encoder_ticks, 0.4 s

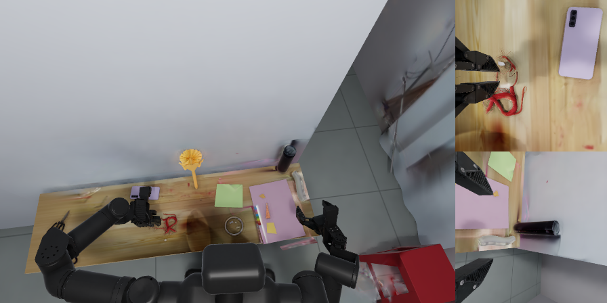R joints 25 -11 -32 -156 -3 72 42, 373 -332 218, 79 22 -57, 26 -97 -1, 108. L joints 105 98 78 -110 136 45 49, 288 367 55, 0 -2 -100, 13 -99 2, 20. Camera 52 -4 1353, 44 3 -90, 4 -100 -1
2331,1924,1680,273,2010,2870,2531,108,3238,3164,2936,799,3594,2555,2607,20

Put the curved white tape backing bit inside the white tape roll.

2331,1924,1680,273,2010,2870,2531,108,3231,3138,2938,824,3562,2589,2581,21
